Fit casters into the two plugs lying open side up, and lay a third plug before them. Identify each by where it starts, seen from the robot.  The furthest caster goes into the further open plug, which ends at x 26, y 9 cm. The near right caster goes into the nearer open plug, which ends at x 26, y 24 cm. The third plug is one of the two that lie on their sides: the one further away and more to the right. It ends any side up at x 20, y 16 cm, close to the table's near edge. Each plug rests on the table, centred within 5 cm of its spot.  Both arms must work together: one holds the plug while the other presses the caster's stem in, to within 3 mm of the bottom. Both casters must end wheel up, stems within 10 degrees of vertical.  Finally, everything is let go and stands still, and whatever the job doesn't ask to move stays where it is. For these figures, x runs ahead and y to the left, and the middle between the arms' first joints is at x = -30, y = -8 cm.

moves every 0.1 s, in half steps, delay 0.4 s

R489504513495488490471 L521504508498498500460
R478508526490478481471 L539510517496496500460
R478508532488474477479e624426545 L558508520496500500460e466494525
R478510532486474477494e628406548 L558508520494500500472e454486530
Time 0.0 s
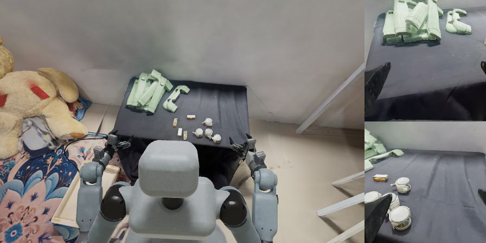C555 R576743391478526594597503523098e586751237 L415743401533528590594500466096e394756247

R480516530486474475500 L558512518494500502483
R478516530486474475500 L558508520494498502492
R478514532486474475500e590396573 L558508520e456492552
R478510532488474477500e584380578 L560508519496500500500
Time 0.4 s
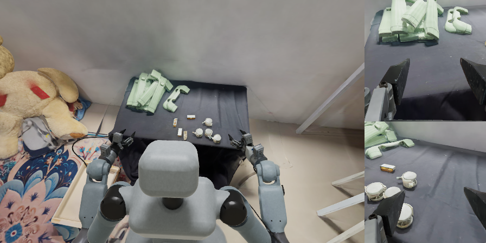C555 R570744397466538586591490540073e603740246 L424746405530532590595499468049e389756252

R482516531488474475500 L558514518494498500500
R482516529486474475500 L558508520494500500500e448482576
R480512532486474477500 L560508517494500502500e448480582
R483510533488474477500 L554510520496498504500
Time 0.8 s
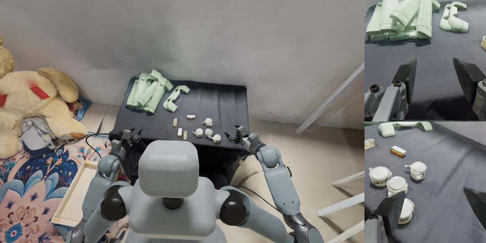C555 R566746403459550576580480556073e619722259 L433748409528535589596499471044e383755261

R486514531488474475500 L558512520494500500500
R484514531486474475500 L556512520494498500500e485498591
R484514531486474475500 L554510522494498502500e491498593
R487514533488476475500 L556510522494500500500
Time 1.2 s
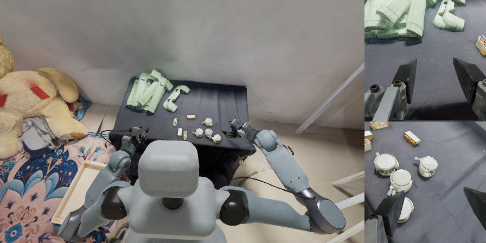C555 R560748409455564562563474573073e627696278 L443750413525539589596500473044e375754277

R485512533488476475500 L552510522496498502500
R483512533488474475500 L554514522494498502500e520508583
R483510535488474477500 L556514522494498500500e522504583
R485510535488476477500 L552510524496498500500
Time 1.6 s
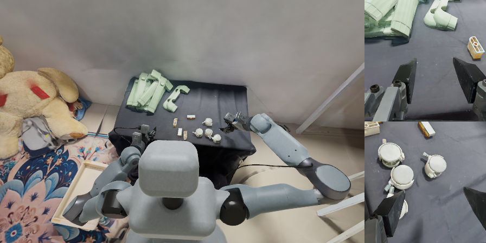C555 R556751415457578545540472587073e623669302 L455752418522543587597499476044e376756296

R485510535488476477500 L554514522494498500500
R483510535488474475500 L552514522494498502500e540508571
R483510537488474475500 L552514522494498502500e537500569
R481508538488474477500 L550514522494496502500
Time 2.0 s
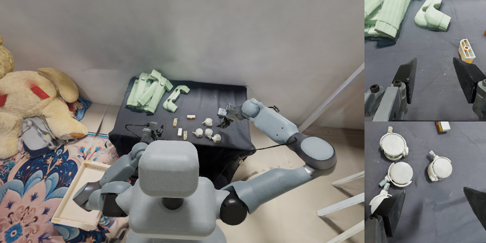C555 R552753420463588531520475595073e612657319 L464754421521546586597499477044e381758310

R483510537490476477500 L550516524494496500500
R487510535492478479500 L546518523494498500500e532492556
R490508523493486487500 L527514514e502474550
R493510519493484485500 L517508513496498504500
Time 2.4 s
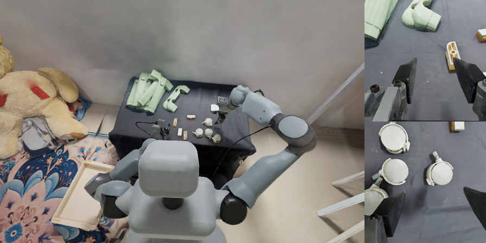C555 R547755426474595516497483598073e598650335 L474757426517550585598499480044e390760322

R493514519490478481500 L519512513494496502500
R491510515493486487500 L517508509e499476534
R499508512497492492500 L509512507e479464534
R502510506497492492500 L501512512
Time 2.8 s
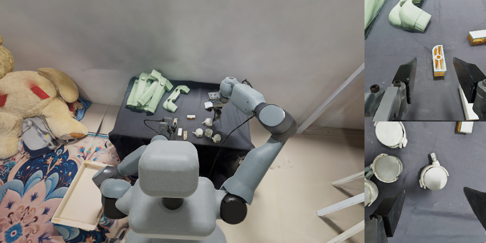C555 R545757431486599507481490598073e586650346 L480760429516553583598499482044e395759331

R500514502495492492500 L507516508498500502500
R500514502495492492500 L505514508e490472527
R502512502497494492500 L507512508498498500500e487462535
R500512502498494494500 L501510512
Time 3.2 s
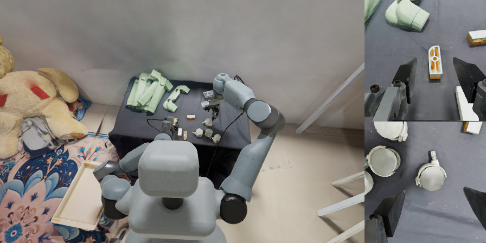C555 R544759433494600502470496595073e577651353 L483762431515555582598499483044e395755337

R500510500496494494500 L505512508
R502506500 L502508504e497484514
Le495484514
hold
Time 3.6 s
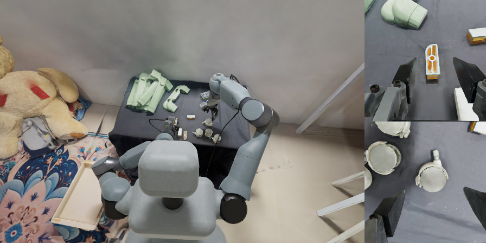C555 R543761433498600499465500594073e574652355 L484764433514555582599499484044e394751341

hold
hold
hold
hold
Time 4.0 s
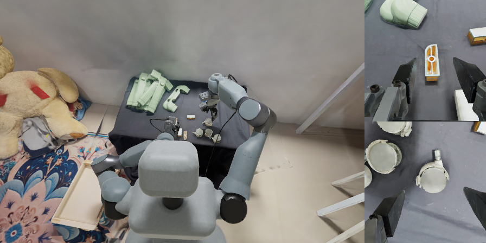C555 R544762433499600499465501594073e573654356 L485765433514555582599499484044e393749342

R498524502500496500500 L499514508498498500500
R496546504 L499530514
R496542500500494500500 L501526512500496500500
R500522500500492500500 L500520506e501490512
R498518500 L503520508e497484514
R498528500 L499524514
R498542500500500500490 L499532516500500502490
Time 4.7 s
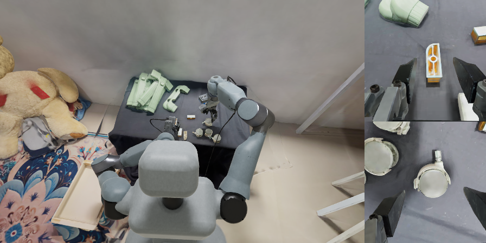C555 R544768434500600499462501592073e572656358 L484769435513556582599499485044e393749343

R500552500500502500490 L501536518498498502490
R500534498500502500460 L501524510498498500460
R500510498500500500460 L502508502500500500464
R498498502500500500460e510508499 L500500500500500500477
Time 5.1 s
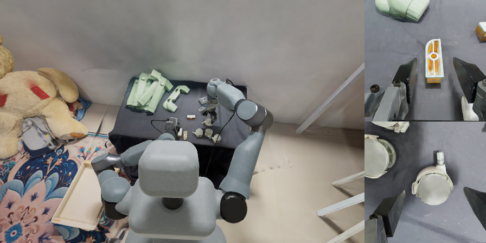C555 R543775434499600499460501592068e572659359 L485774438512556582599499486038e394748344

R498496502500500500460e510508499 L500500500500500500481
R498478502500500502460 L500490500500500500481
R500458502500500502460 L500480500500500500481e497486510
R491440509514494503490 L502474500496510498490e477468512
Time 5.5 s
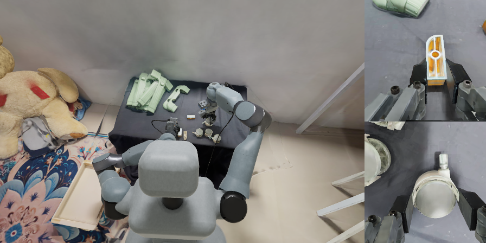C555 R543778434500600498460501592050e572660360 L485776439512556582599499486019e394748344

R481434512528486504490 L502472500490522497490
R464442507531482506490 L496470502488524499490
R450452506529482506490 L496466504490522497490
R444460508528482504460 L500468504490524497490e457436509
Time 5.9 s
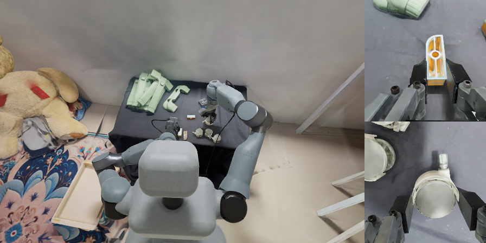C555 R543769435499600505457495590050e575656356 L486774438517559579598497481019e391744345

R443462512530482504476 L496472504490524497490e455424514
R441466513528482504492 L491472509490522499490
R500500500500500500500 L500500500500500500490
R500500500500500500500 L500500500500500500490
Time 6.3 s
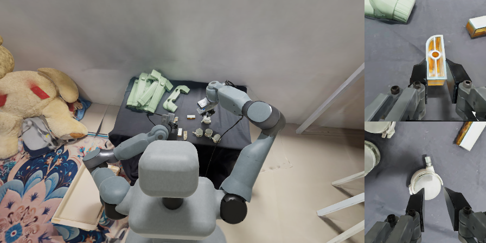C555 R535761439495597525448476582009e579649350 L487770438531565569594493466019e384737346

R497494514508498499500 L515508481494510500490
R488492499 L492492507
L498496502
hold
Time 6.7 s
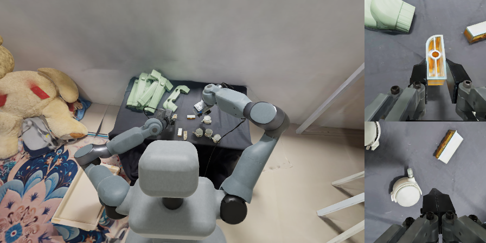C555 R531758441493594534443468576000e580646348 L487768437537568563590490458019e380729347

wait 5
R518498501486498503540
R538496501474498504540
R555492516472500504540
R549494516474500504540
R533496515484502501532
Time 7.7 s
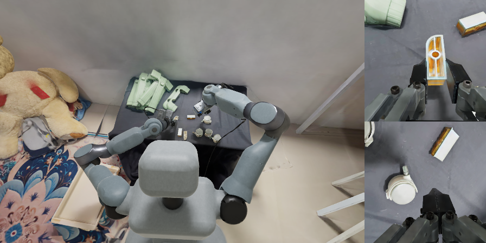C555 R532757439491596527442473577018e580648349 L486767438537568564590491458019e380729347

R525500512482500501520
R520504504474498504508
R519504513484500503500
R511508513492502501500
